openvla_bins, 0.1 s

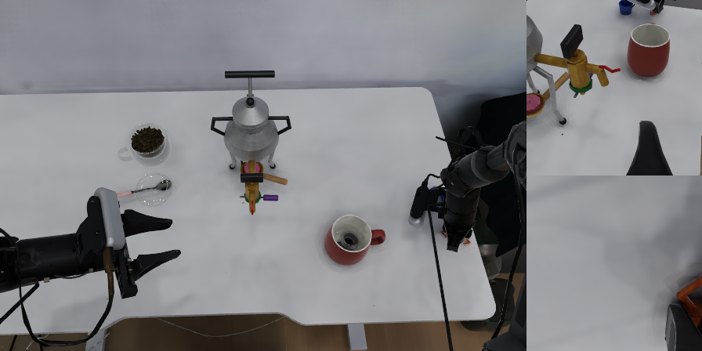R 424 130 887, 30 59 75, 41 -79 46, 10. L -146 99 620, 85 -6 52, 34 82 -46, 43. Camera 850, 1 -49 -87

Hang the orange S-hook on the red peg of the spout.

128 125 121 128 128 128 0 128 128 128 128 128 128 111
